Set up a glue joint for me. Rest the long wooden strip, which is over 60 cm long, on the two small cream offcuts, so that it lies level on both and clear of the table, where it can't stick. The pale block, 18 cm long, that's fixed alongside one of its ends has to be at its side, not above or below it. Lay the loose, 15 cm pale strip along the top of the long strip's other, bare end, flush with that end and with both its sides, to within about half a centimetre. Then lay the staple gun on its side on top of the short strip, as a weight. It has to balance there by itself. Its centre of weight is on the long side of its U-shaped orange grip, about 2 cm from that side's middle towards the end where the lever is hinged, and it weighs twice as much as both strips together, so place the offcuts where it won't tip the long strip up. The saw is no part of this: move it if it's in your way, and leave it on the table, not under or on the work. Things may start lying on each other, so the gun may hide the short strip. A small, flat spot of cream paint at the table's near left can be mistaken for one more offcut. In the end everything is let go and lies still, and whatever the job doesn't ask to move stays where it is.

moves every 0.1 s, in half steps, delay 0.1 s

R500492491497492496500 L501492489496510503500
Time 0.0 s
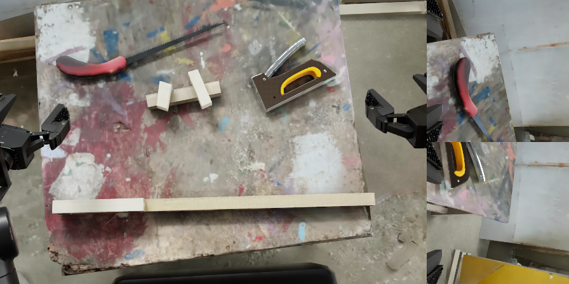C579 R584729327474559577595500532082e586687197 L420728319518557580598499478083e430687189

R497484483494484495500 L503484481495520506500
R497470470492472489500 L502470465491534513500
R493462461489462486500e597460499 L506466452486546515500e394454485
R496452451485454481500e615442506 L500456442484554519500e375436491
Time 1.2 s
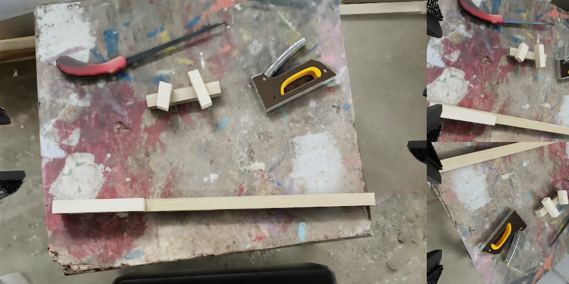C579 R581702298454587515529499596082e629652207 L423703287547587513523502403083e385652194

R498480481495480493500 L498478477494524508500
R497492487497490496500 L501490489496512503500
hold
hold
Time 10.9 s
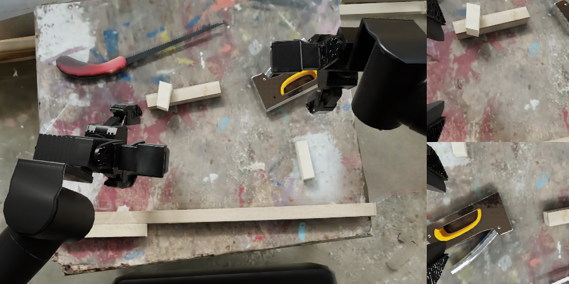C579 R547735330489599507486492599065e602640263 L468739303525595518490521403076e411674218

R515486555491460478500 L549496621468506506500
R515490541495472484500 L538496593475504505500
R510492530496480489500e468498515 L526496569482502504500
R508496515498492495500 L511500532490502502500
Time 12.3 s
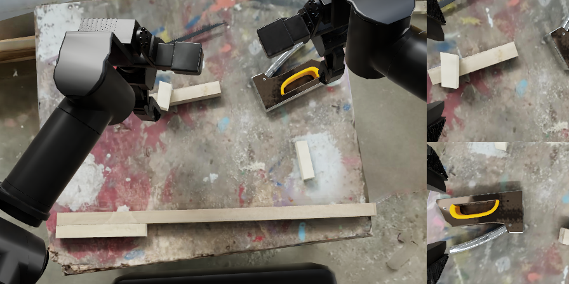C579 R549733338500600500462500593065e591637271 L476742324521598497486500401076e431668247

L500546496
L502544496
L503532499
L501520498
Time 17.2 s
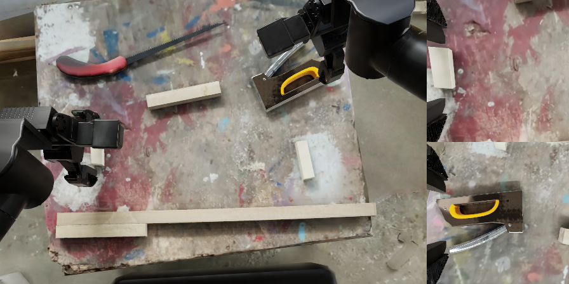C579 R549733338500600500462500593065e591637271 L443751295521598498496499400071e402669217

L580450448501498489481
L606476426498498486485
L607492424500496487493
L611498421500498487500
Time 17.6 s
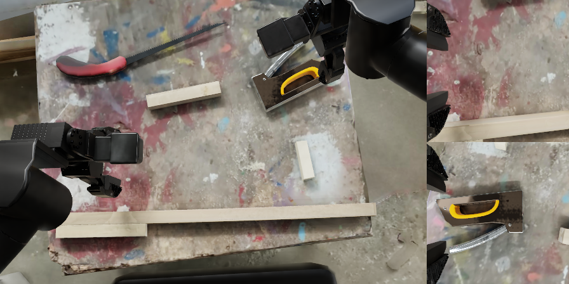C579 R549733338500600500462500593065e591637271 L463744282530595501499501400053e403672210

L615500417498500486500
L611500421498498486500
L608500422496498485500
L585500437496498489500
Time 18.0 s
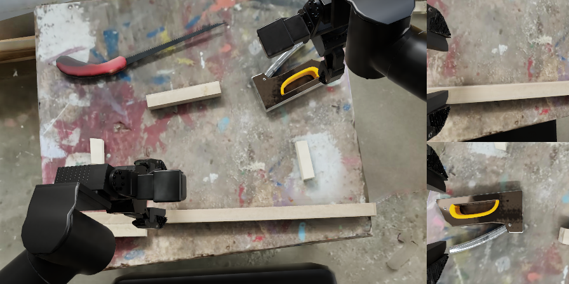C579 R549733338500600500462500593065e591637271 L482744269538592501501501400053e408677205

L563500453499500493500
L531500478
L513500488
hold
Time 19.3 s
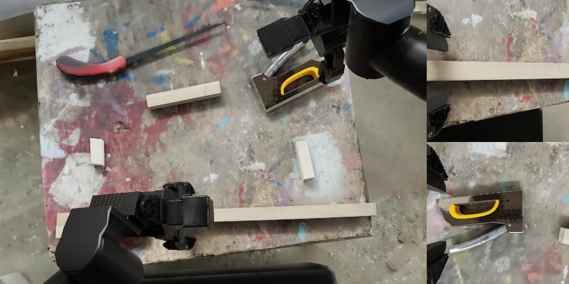C579 R549733338500600500462500593065e591637271 L491754263541591501503500400045e414681199

L500502500500500500460
L500502500500500500474
L501502498500500500476
L501502498499500502476
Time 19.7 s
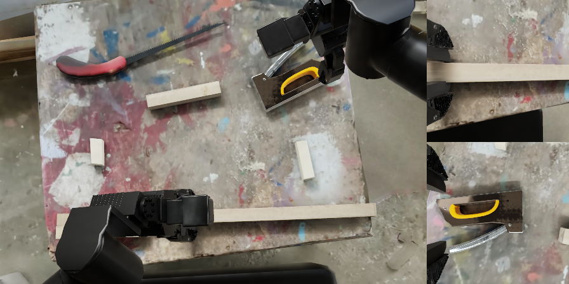C579 R549733338500600500462500593065e591637271 L491754263541591501503500400025e414681200

L497476501499500502476
L496450504
L481438542501504498490
L466442572503506499490
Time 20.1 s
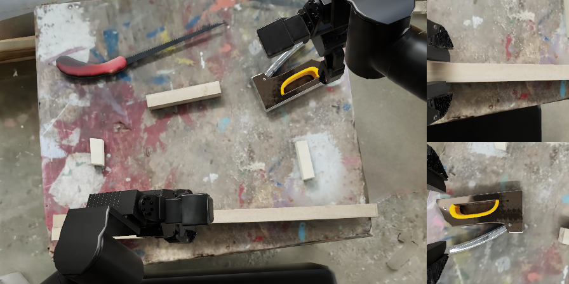C579 R549733338500600500462500593065e591637271 L489746266541591498501498400025e412680204

L448460599504504500490
L447474601
L443484601502504501490
L443486601504506502490
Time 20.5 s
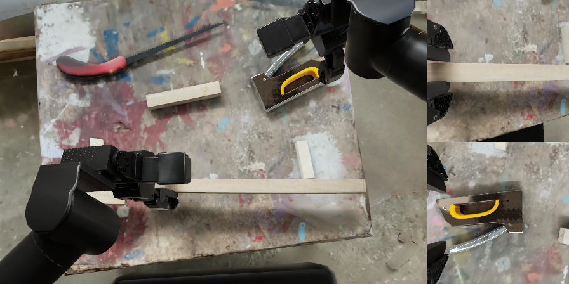C579 R549733338500600500462500593065e591637271 L480742282541591497497498400025e410677212

L454488584
L465488565502502501490
L486492533
L495494515
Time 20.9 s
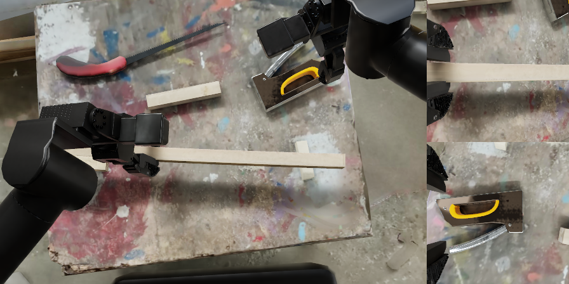C579 R549733338500600500462500593065e591637271 L472741294540591498495499400025e410674220

L501496503
L501496503
L501496503
L501496503
L501496503
L501498503
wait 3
L500508500
L500516500
L500530500
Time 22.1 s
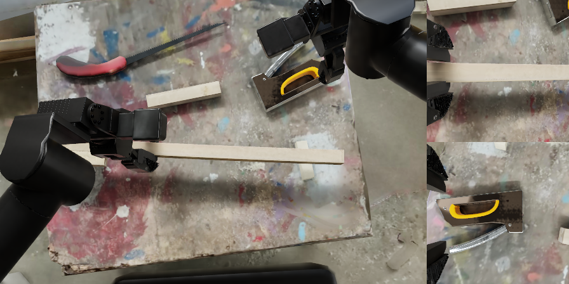C579 R549733338500600500462500593065e591637271 L472741295541591498495500400025e410674221

L502542496
L501536494
L499524493
L500514496500498500523
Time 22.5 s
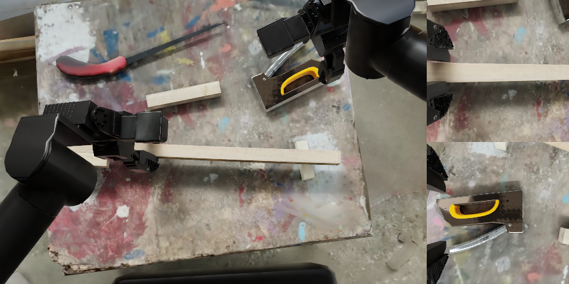C579 R549733338500600500462500593065e591637271 L472747295541591498495500400025e411675220

L500510496500498500523
L500506496498500499521
L499504497498500499509
L499504497
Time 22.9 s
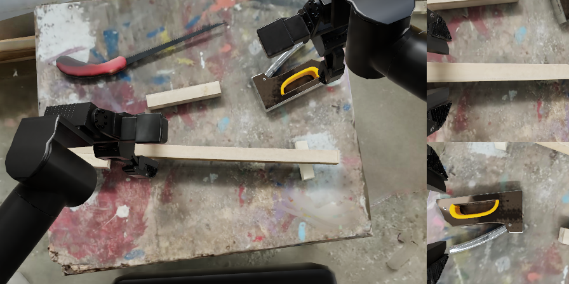C579 R549733338500600500462500593065e591637271 L473748295541591498496500400047e412675220

L499504497
L499504497
L499504497
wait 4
L504472506
L505444512501498498500
L527448563504488488500
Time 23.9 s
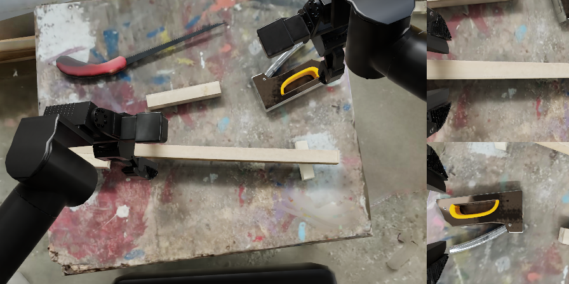C579 R549733338500600500462500593065e591637271 L473744295542591498496499400047e414676223

L541470606504478484500
L553496623503474481500
L553510623504474479500
L540514594502480483506
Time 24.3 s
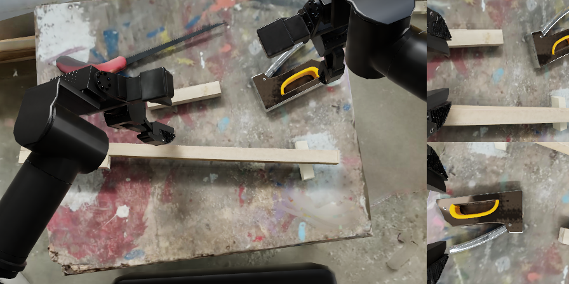C579 R549733338500600500462500593065e591637271 L483743317553585507513500401047e423676231

L530506571500486487506
L513500540501492494505
L504496515
L498496504
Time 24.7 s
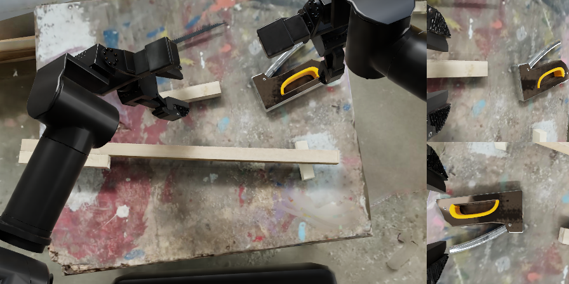C579 R549733338500600500462500593065e591637271 L487744326556582511520500402053e430675238

L498496504
L499496502
L499496502
hold
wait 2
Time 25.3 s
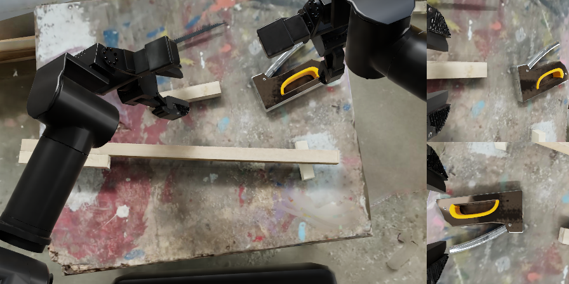C579 R549733338500600500462500593065e591637271 L487744326557582511520500402053e430675238

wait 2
L499518502
L499536502
L502546501
L504542500
L504528500
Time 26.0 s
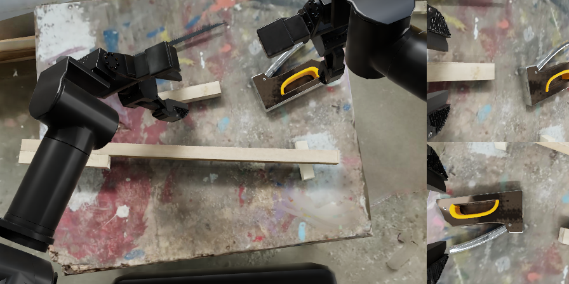C579 R549733338500600500462500593065e591637271 L486753326556582511520500402053e432675239

L504518500
L505508503500500500460
L504504500500500500460e494492508
L504500502500500500460e490492506
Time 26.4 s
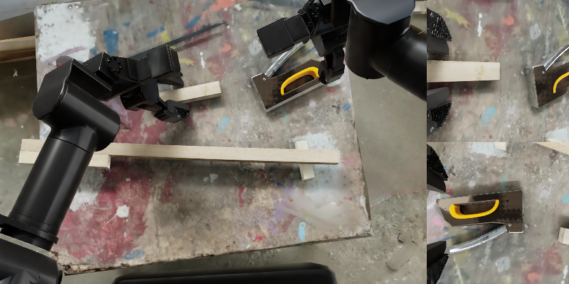C579 R549733338500600500462500593065e591637271 L487754326557582511520500402027e433675240

L497500501500502500474
L500500500500502500474
L500500500500500500474
hold
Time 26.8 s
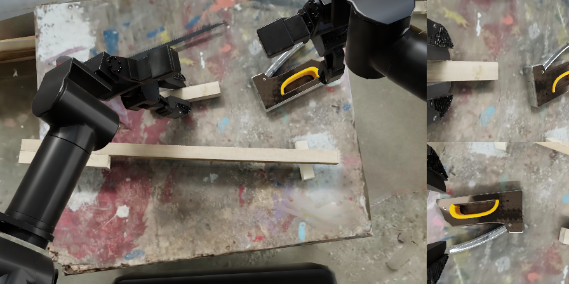C579 R549733338500600500462500593065e591637271 L487754326556582511520500402027e432674240

hold
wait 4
L505472498
L509444496
L550432476503508499490
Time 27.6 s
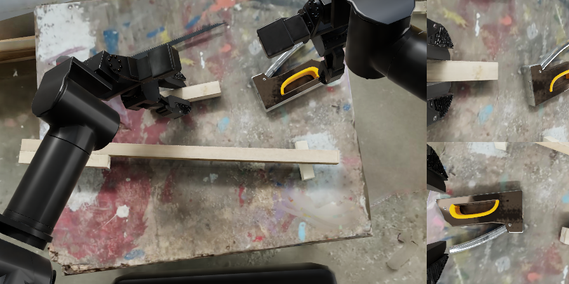C579 R549733338500600500462500593065e591637271 L488749326556582511520499402027e431675239

L585440455500512500490
L616460437498516499490
L622474436501516498490
L623482432501518498490
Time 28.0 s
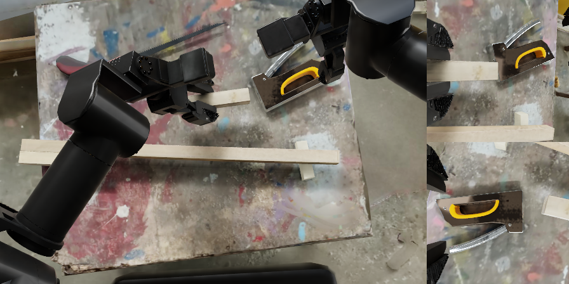C579 R549733338500600500462500593065e591637271 L510739314557582505509500400027e435677238

L623484432500518500490
L621482433500516500490e543500513
L620480435498516499490e543496517
L591484452500514500490
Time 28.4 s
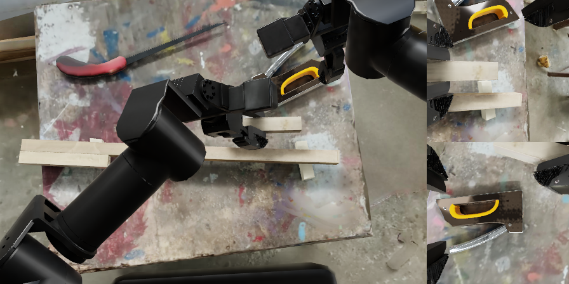C579 R549733338500600500462500593065e591637271 L531737302557582499500499400027e442678238

L571486466501510498490
L532494485
L511496496e501494507
Le494494508
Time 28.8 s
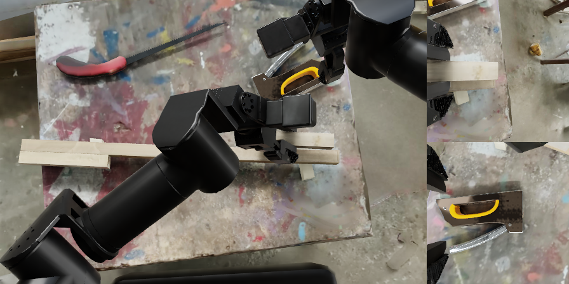C579 R549733338500600500462500593065e591637271 L540735298558581497495499400027e447678239

hold
hold
hold
L514504485
L525508472
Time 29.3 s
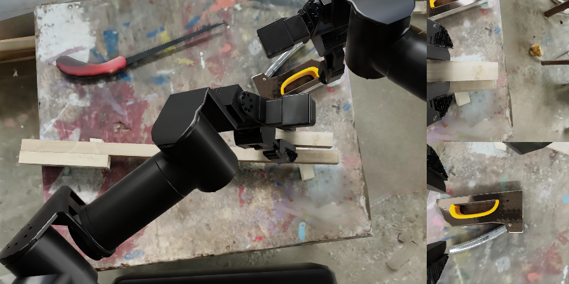C579 R549733338500600500462500593065e591637271 L541735297558582498496500400027e448678239

L533512461
L530512466
L519518480e498498504
L507524490e491494509
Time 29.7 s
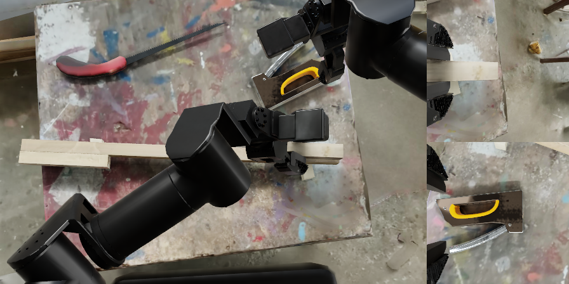C579 R549733338500600500462500593065e591637271 L546738291559581497495500400027e449679238

L495524502
L496518500
L500510500
L501508498
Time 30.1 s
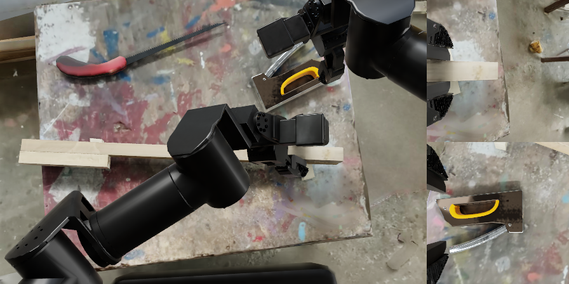C579 R549733338500600500462500593065e591637271 L545741292558582497496500400027e448678239

L501508498e492492512
L502506496e491490513
L496502503501500503522
L497502501501498503522
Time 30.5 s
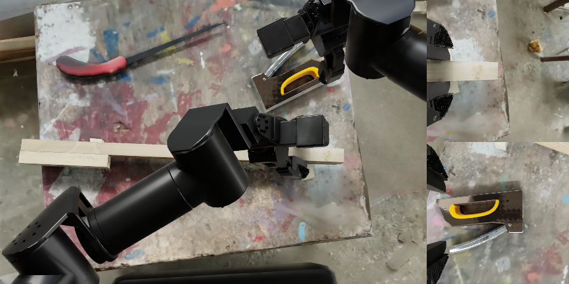C579 R549733338500600500462500593065e591637271 L545742292558582497496500400028e447677240

L500500500500500500520
L501500498501500498509
hold
hold
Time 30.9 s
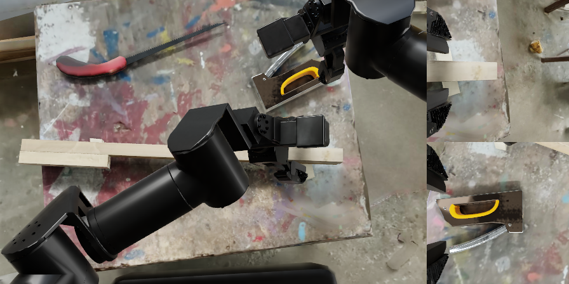C579 R549733338500600500462500593065e591637271 L545742291558582498496500400048e447677240

hold
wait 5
R496528491500494500500 L498478499
R493556483500490500500 L496456498
R493570474498490499500 L469436487
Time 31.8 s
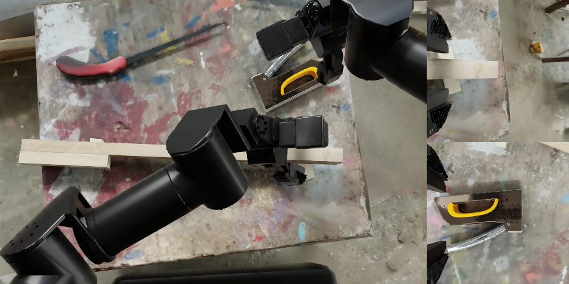C579 R548738337500600501459499591065e590639270 L545738291558582497496500400048e444677240

R494566477498492499500 L439432474
R496538487 L414452462e410492484
R501514494 L408470452e403492470
L399480447
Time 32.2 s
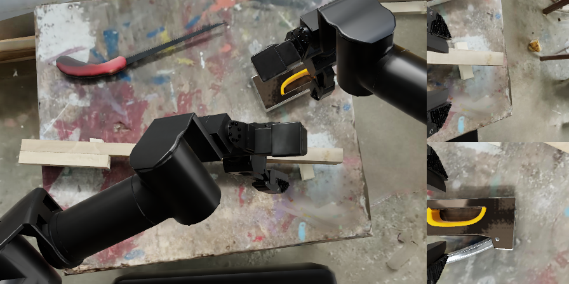C579 R547746334500600500456500590065e588643270 L527727282558581498496501400048e427675235

L400482445
L403484447
L406484451499502502500
L430486461
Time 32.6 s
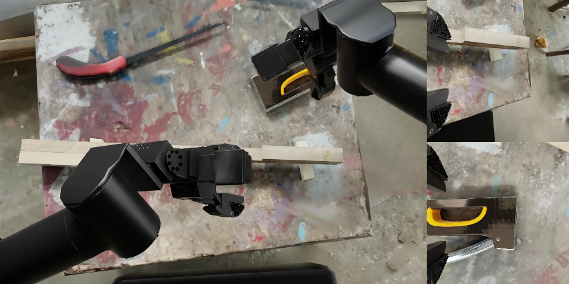C579 R547746334500600500456500590065e588643270 L509724273557582498496500400048e412673226

L451490473
L479494485
L493500496
hold
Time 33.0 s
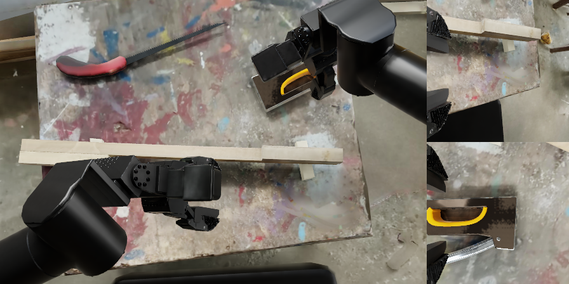C579 R547746334500600500456500590065e588643270 L503723270557582497495500400048e405670221

hold
hold
R502514501
R502528501
R504536497
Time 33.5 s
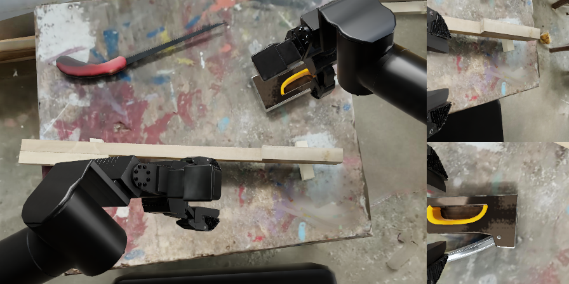C579 R547749335500600500456500590065e586644270 L503723270557582497495500400048e405670221

R504534497
R504524497
R502518496
R502512496
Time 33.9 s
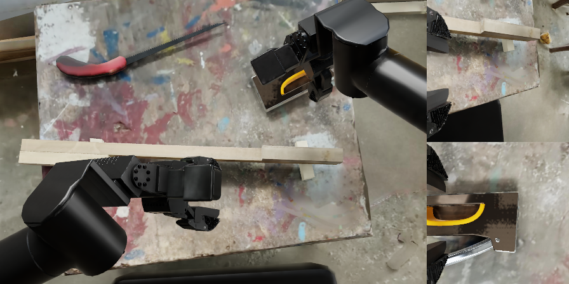C579 R547753335500600500456500590065e584646269 L503723270557582497495500400048e405670221

R502510496
R502508496
R502506496
R500504496500500500460
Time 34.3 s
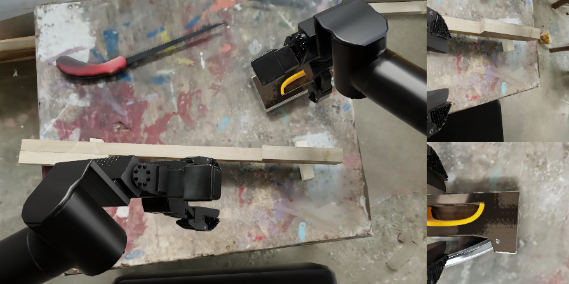C579 R547754335500600500456500590062e583647269 L503723270557582497495500400048e405670221

R501504498500500500460
R502504496498500499460
R502504496498500499460
R502504496500500500460
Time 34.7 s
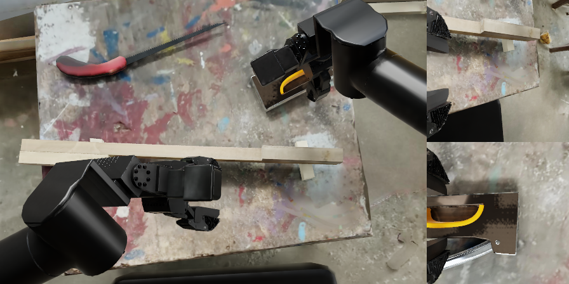C579 R547754335500600500456500590057e583647269 L503723270557582497495500400048e405670221

R502504496500500500460
R502504496
R502504496
R502504496
R502504496
R502504496
R502504496
R502504496
R502504496
R502480496
R502456496
